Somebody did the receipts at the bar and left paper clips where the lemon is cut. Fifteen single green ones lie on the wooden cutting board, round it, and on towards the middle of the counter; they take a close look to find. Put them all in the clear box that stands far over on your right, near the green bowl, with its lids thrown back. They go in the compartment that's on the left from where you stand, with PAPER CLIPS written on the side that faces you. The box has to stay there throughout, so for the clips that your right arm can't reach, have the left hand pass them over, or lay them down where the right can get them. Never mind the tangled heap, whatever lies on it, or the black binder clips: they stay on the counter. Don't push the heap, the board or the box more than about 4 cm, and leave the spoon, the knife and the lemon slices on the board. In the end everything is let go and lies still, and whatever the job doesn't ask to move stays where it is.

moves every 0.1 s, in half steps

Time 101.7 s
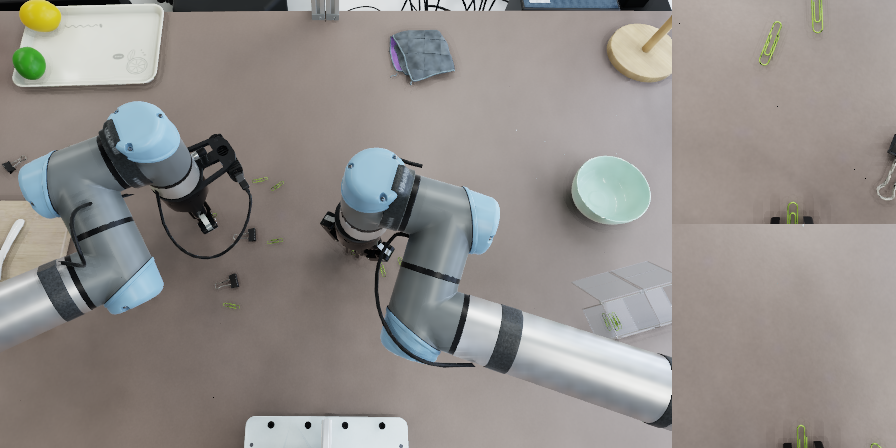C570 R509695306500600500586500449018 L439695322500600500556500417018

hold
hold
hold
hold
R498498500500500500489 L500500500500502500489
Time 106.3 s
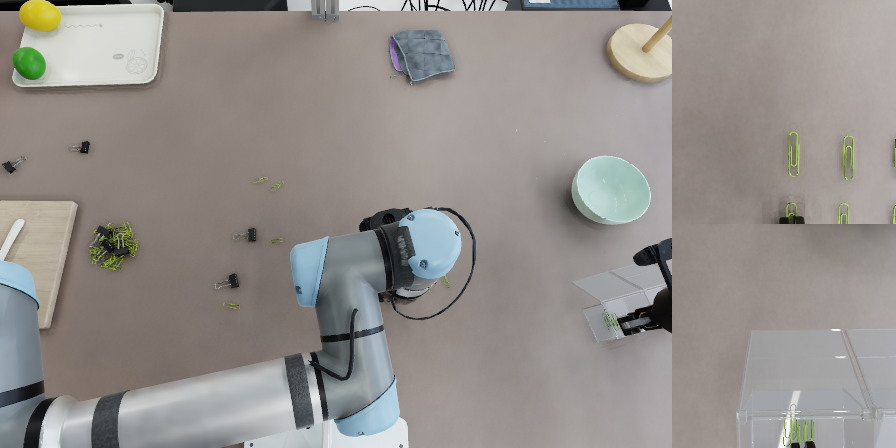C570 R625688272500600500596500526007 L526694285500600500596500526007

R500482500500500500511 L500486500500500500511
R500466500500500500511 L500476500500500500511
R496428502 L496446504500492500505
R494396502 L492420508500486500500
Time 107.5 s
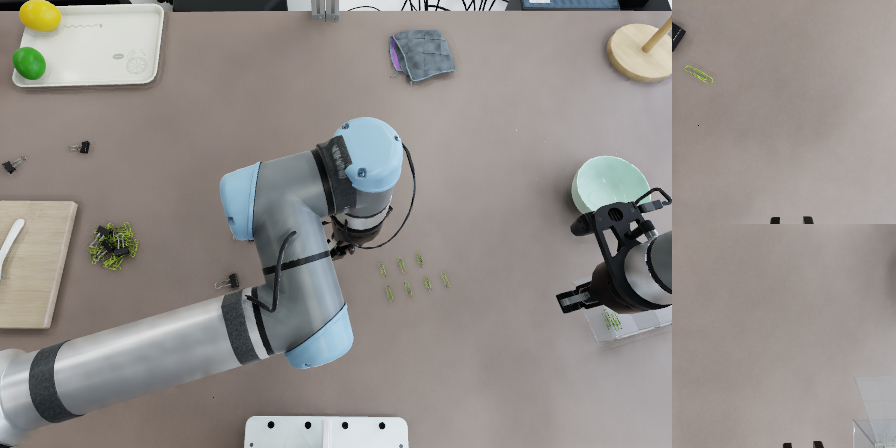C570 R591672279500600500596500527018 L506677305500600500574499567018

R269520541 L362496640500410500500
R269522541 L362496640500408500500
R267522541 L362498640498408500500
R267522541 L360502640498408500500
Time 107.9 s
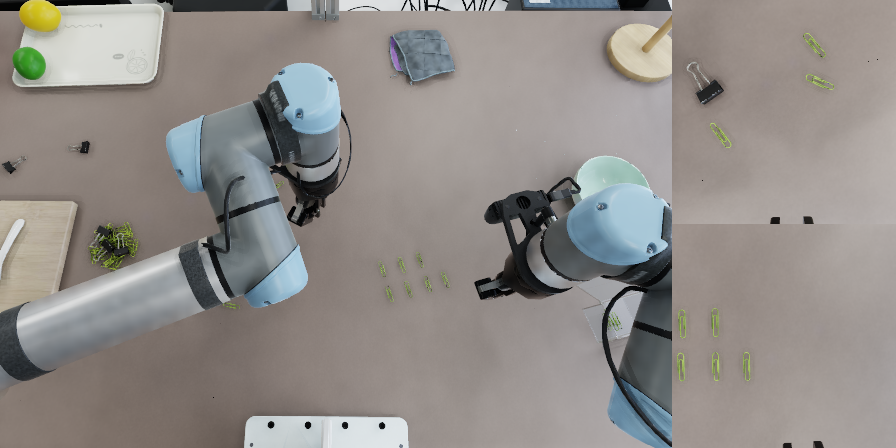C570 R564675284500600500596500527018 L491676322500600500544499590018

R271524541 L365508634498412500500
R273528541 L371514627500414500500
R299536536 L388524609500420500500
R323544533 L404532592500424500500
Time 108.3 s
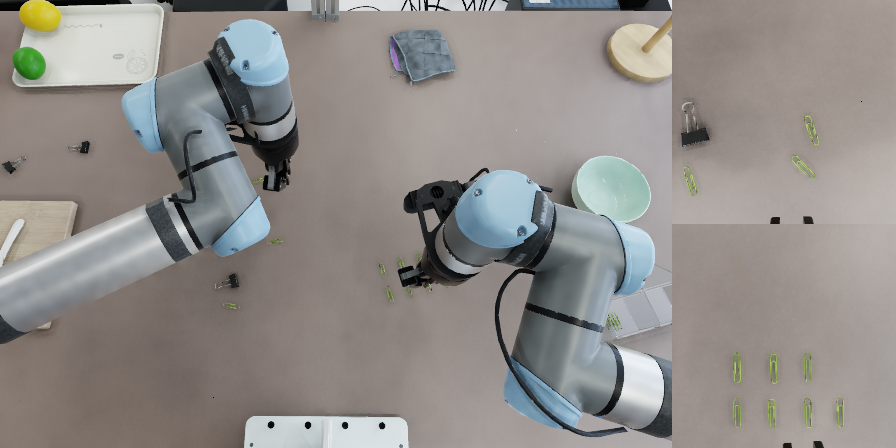C570 R537679289500600500596500526018 L476678337500600500509500600018

R371546523 L431534567500432500500
R411546516 L452534544500440500500
R444534508 L469526527500456500500
R468524505 L481516515500472500500
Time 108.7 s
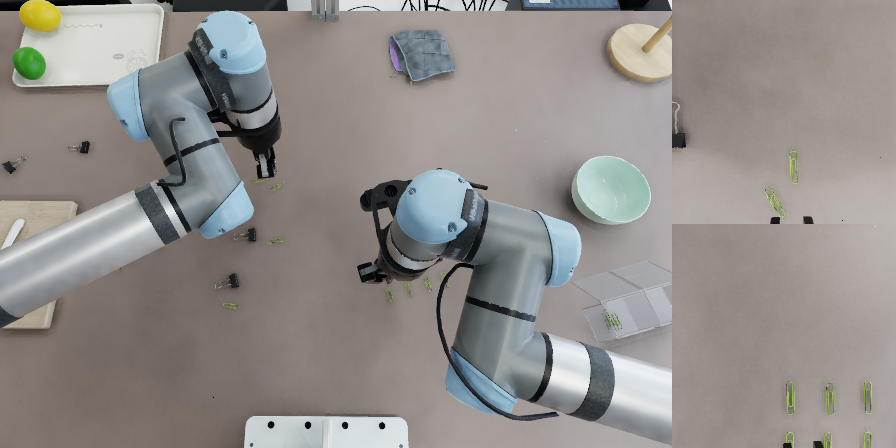C570 R525684292501600500596499526018 L470681343500600500484500599018

R484514503 L486510509500484502500
R492506500 L490504504500492502500
R496502500 L492502504
L494502504
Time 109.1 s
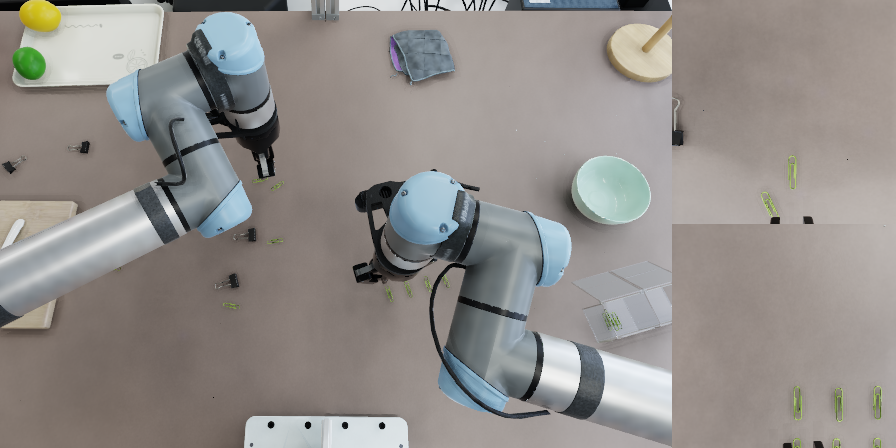C570 R524685292501600500596499526018 L469682343500600500480500598018

L494500502
L496500502
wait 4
R498514508 L492518496
R497528516 L484534495
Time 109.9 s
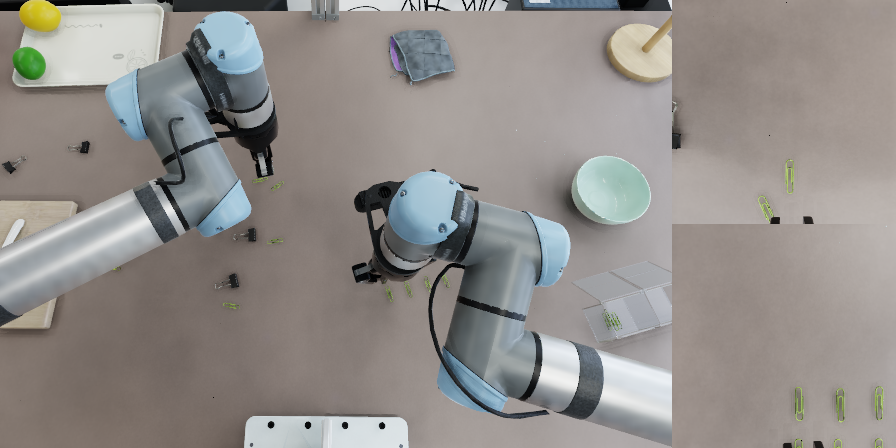C570 R523686292500600500596499526018 L468683344499600500479499598018

R495542524 L476554493
R495552530 L472568489
R497548528 L478568489
R497544522 L482562491
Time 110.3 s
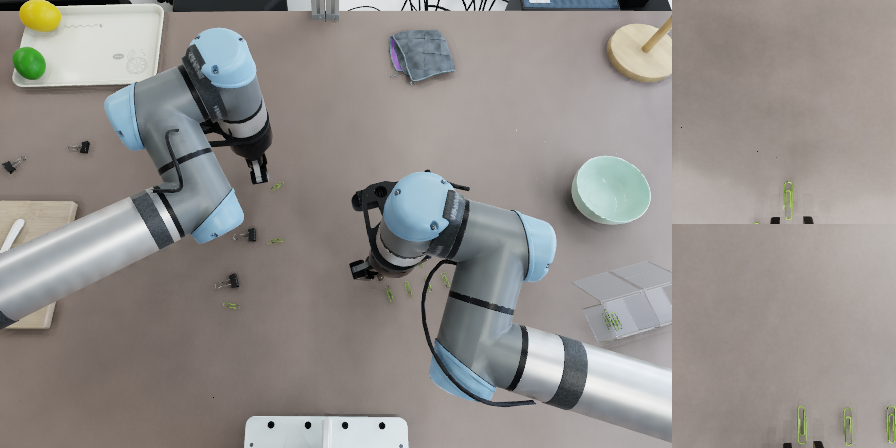C570 R523691295500600500596499526018 L465689343500600501479499598018

R499534516 L490548492
R500524510 L494538494
R500516506 L498526494
R500510504 L500518494
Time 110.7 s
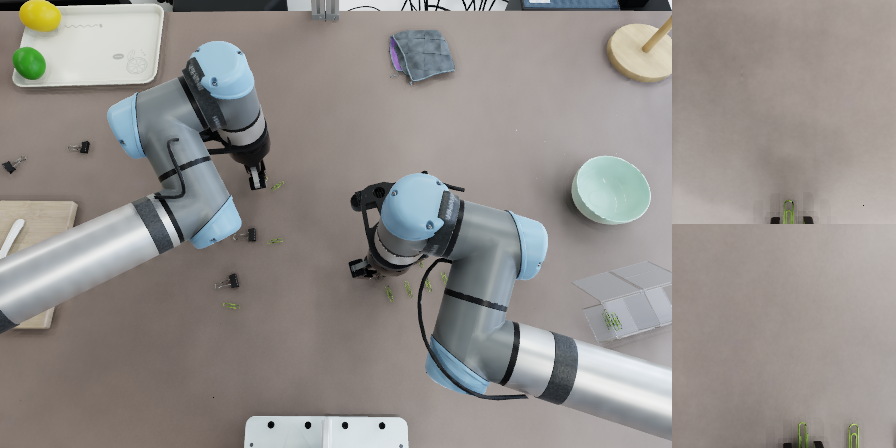C570 R523695296500600500596499526018 L464694343500600501479499598018

R500506504 L502512496
R500504502 L502508496
L502506496
L502502498
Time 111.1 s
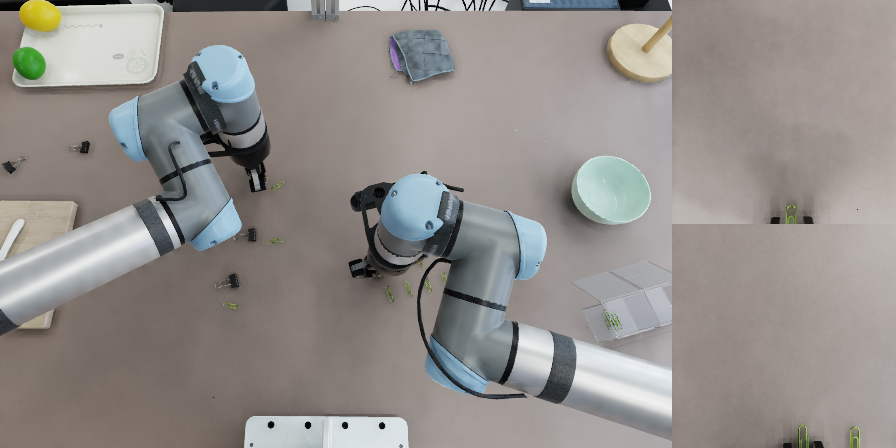C570 R522695296500600500596500526018 L464695343500600500479499598018

hold
hold
hold
R500498502500502500489 L502498500500500500489
R502498502500502500489 L502498500500500500489
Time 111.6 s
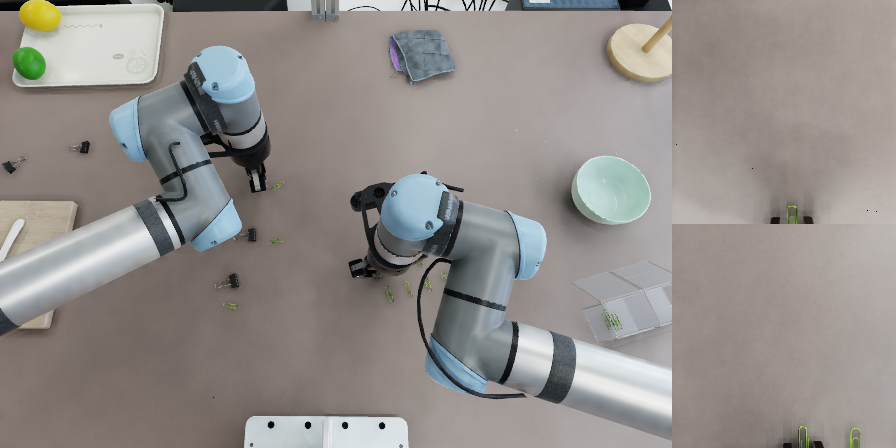C570 R522695296500600500596500526018 L464695343500600500479500598018

R502498502500502500489 L502498500500500500489
R502498502
R500482500 L500488500500500498495
R500466500 L500478500
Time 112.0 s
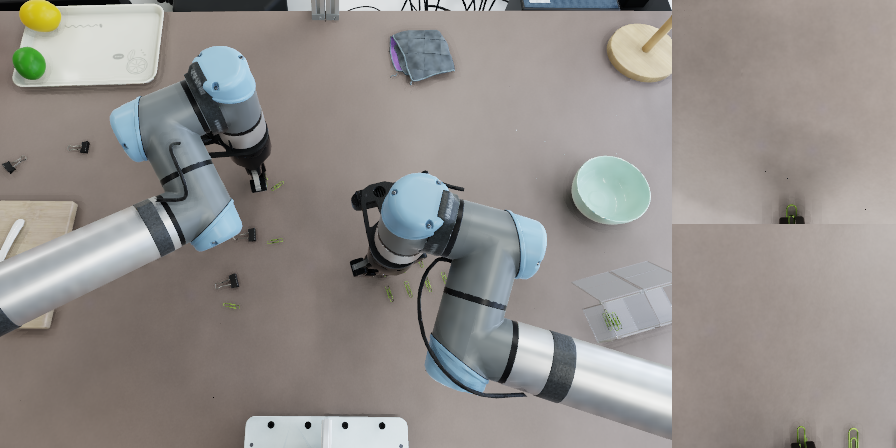C570 R523695296501600500597499526007 L464695342500600500479500598007

R516430495 L504450500500506498500
R534398491 L504426500500512500500
R585392481 L526412491500528500500
R629394471 L549404482500540500500
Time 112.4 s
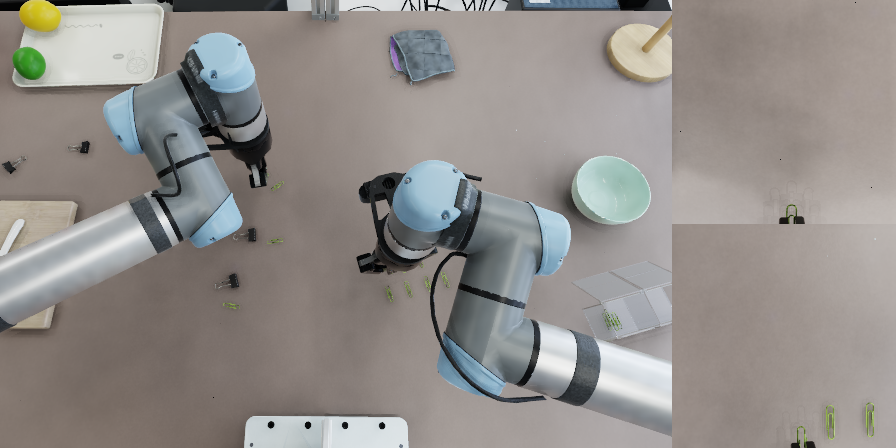C570 R527685296500600500597499525007 L466688342500600500484500599007

R671416461 L585418467500556500500
R696436454 L616430455500566500500
R712452449 L640454444500576500500
R718464447 L654474436500582500500
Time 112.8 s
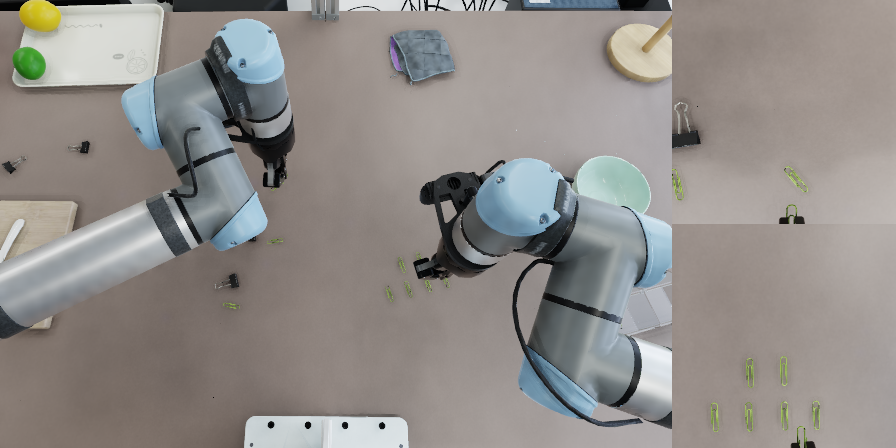C570 R549676291501600500597499525007 L478679337500600500510500600007

R722468447 L661488433500588500500
R724472447 L663500433500592500500
R724474447 L665504431500594500500
R724474447 L667508431500596500500
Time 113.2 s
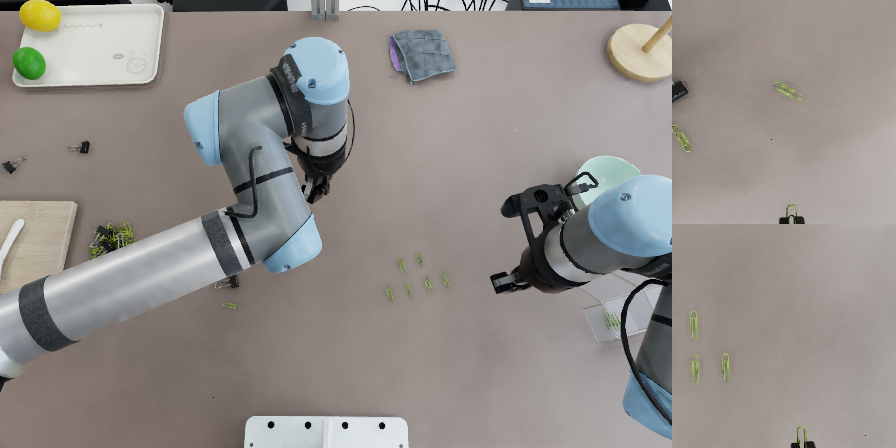C570 R576673285501600500597499525007 L498678329500600500546500589007

R724474447 L667510431500594500500
R724474447 L667510431500594500500
R722480447 L665518433500590500500
R720486447 L665526433500586500500
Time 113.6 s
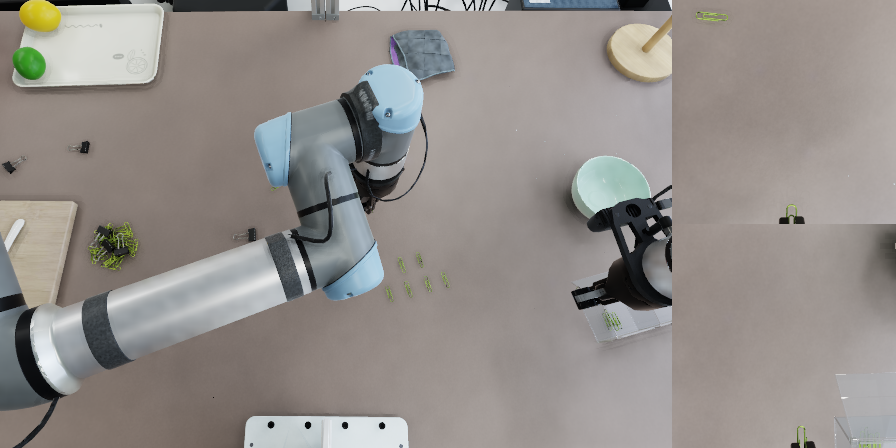C570 R603671279501600500597499525007 L518680321500600500576500565007

R690518454 L650542440500580500500
R660548459 L634558445500574500500
R613584471 L598570460500562500500
R571608481 L567576471500552500500
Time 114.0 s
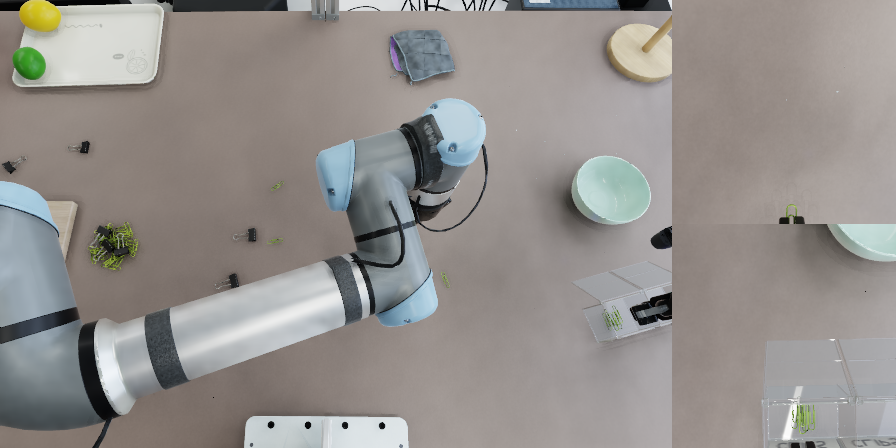C570 R623675274500600500597500525007 L534686314500600500592500538007

R540602488 L539566484500536500500
R522588493 L520556491500522500500
R508560496 L510538496500512500500
R504538498 L504522498500506498500
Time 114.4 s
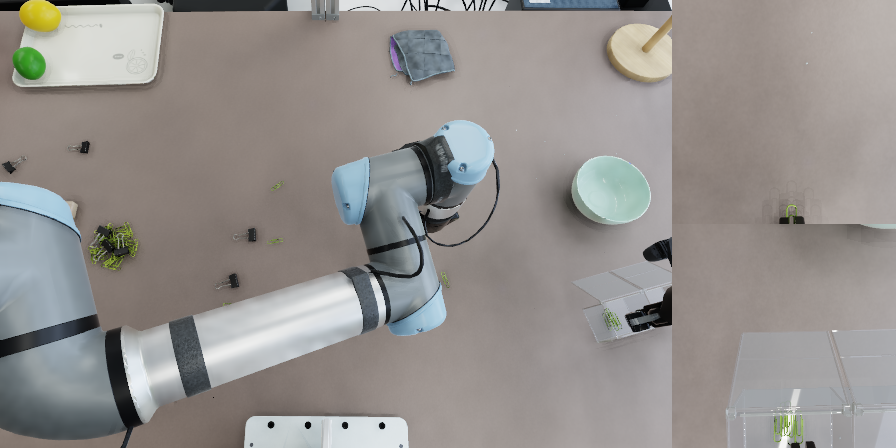C570 R627685273500600500597500525007 L537692312500600500596501528007

R500520498 L502512500
R500510498 L502506502
R500506498
R500504498
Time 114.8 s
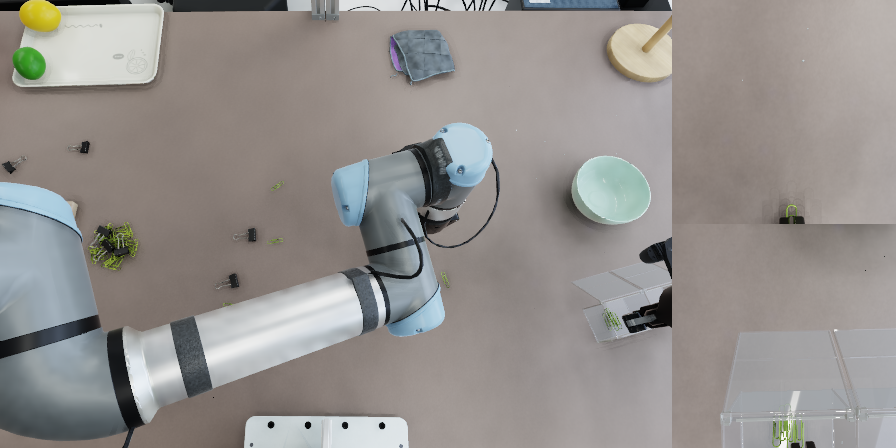C570 R627688273500600500597500525007 L538694312500600500596500526007

hold
hold
hold
hold
hold
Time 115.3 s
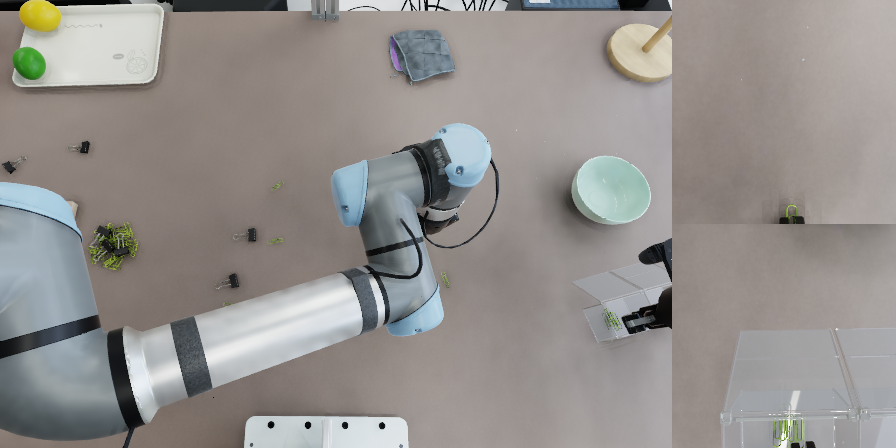C570 R627688273500600500597500526007 L538694312501600499596500526007

R500498500500498500511 L500496500502500502511
R500496500500498500511 L500496500502500502511
R500490500500498500511 L500480500502500502511
R500484500500500500511 L502464500500500500511
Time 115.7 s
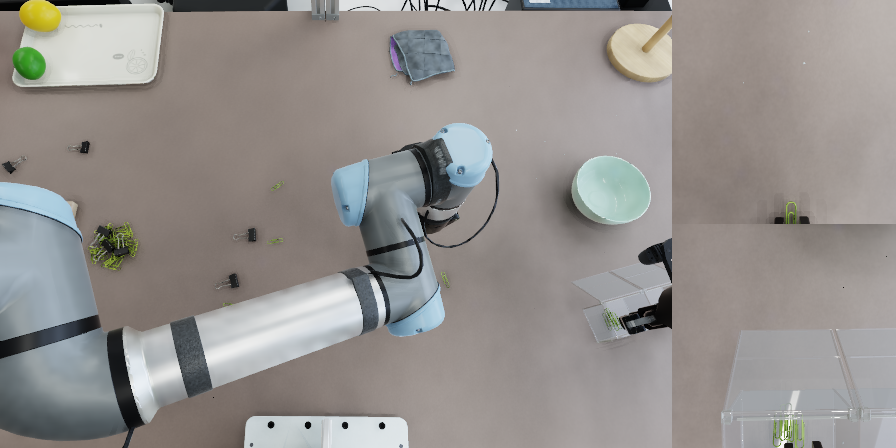C570 R627688273500600500596500526017 L538693313500600500596500526016

R500464500 L494420498500500500505
R502446500 L484382499
R498426500 L444358500
R496412502 L408346498
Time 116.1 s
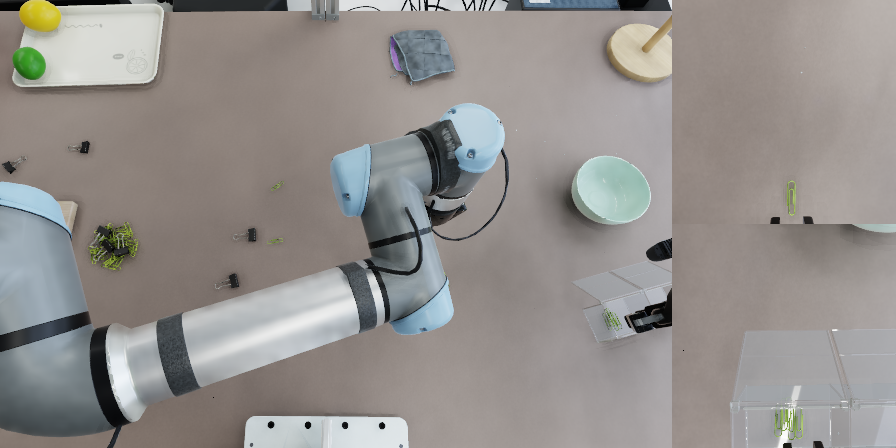C570 R626682273500600500596500526018 L536681312500600500597500526018

R480414505 L360374496
R464420507 L322406493
R432440513 L294440492
R407458516 L278464493
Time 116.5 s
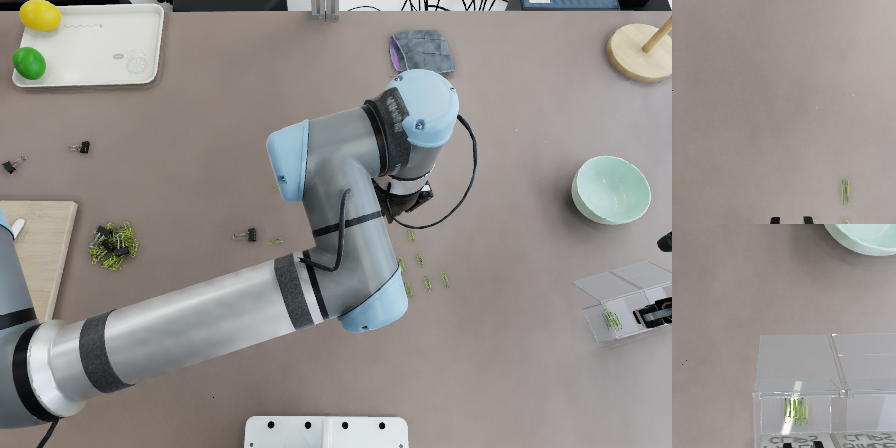C570 R622673274500600500597499526018 L517668312500600500597500526018

R381478523 L269478491
R367494523 L265484492
R359506526 L265488492
R355512526 L263490492
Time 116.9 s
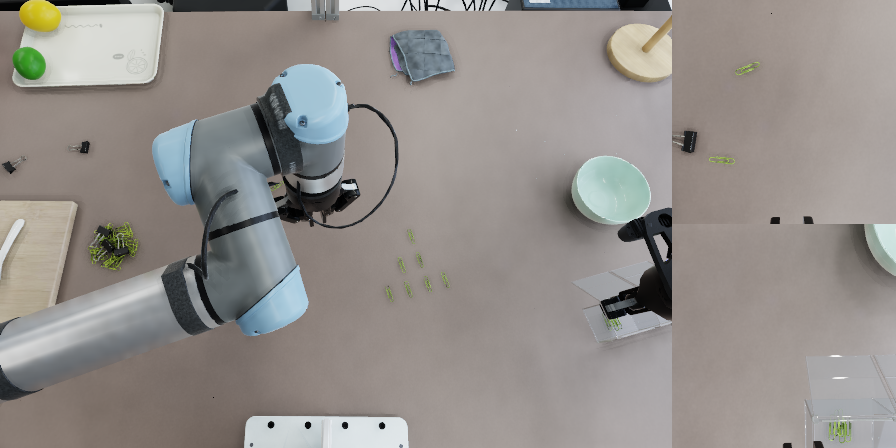C570 R608672277500600500597500526018 L490666311500600500597500526018

R351516526 L263490492
R351518526 L263490492
R353522526 L265490492
R353522526 L265490492
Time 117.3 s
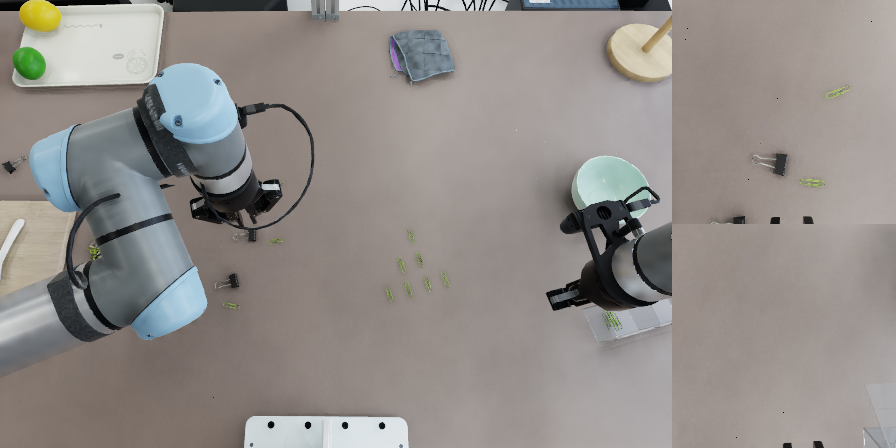C570 R590674280500600500596500526018 L461665310500600500596500526018

R353522526 L267490491
R353524526 L267490491
R357526526 L267490491
R361530526 L267490491
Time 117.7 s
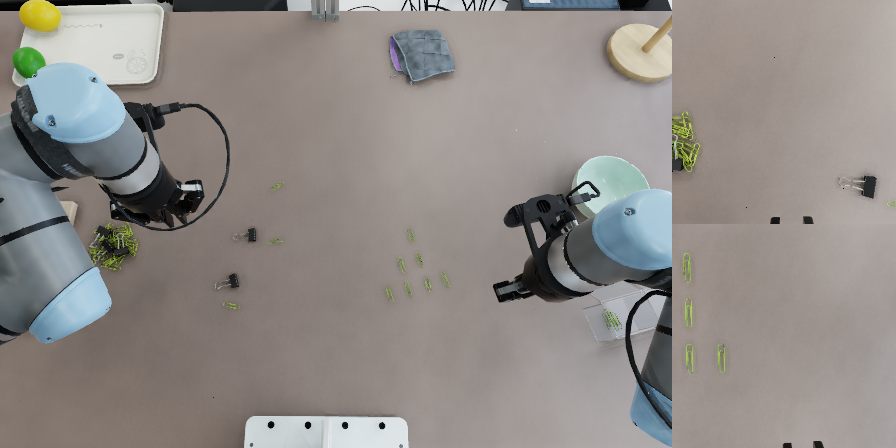C570 R572676283500600500596500526018 L433664310500600500596500526018

R375534523 L269490491
R387536521 L271490491
R411540516 L293492490
R428542513 L316492491
